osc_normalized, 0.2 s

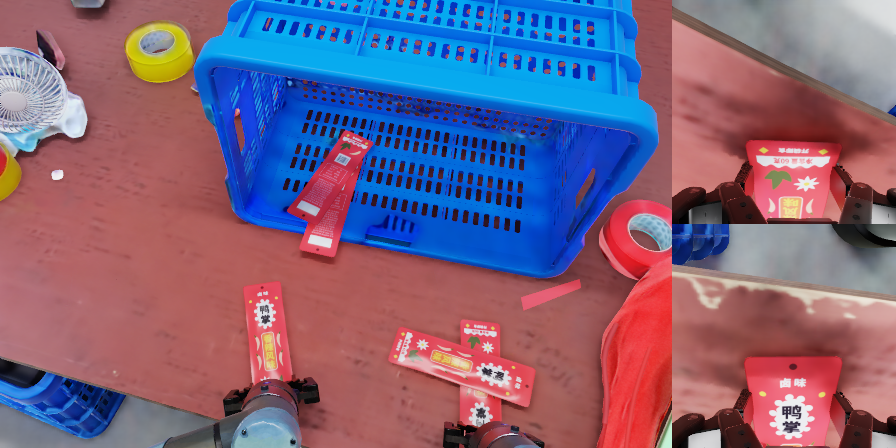R 494 -278 10, 41 5 -91, -11 99 0, 65. L 480 59 14, 46 20 -87, -41 91 0, 65. Camera 218 -114 965, 52 13 -84, 25 -97 0

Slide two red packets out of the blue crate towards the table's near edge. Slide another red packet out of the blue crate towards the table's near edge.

[-0.001, 0.001, -0.002, 0.000, 0.000, 0.000, 0.06, 0.000, 0.000, 0.000, 0.000, 0.000, 0.000, 0.06]
